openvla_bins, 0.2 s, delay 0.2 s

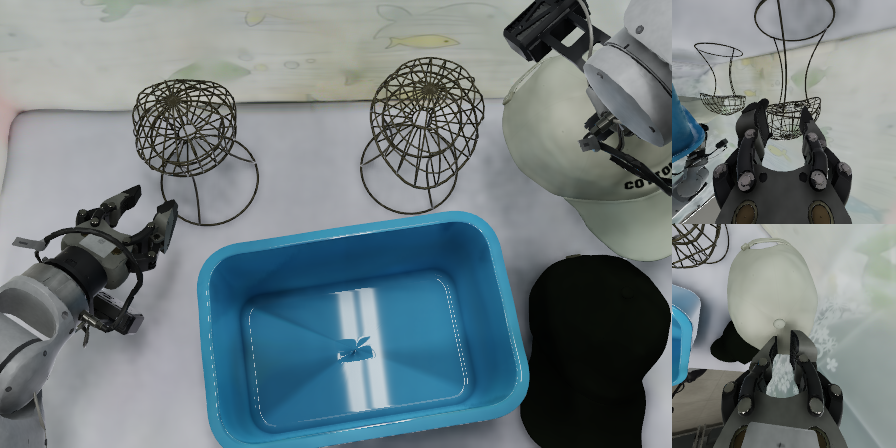R 283 -116 685, 24 -3 97, 71 -67 -19, 17. L -215 -22 815, 46 -59 67, -87 -47 18, 40. Camera 919, 0 -30 -95

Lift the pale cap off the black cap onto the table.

129 129 151 121 121 102 0 128 128 128 128 128 128 84
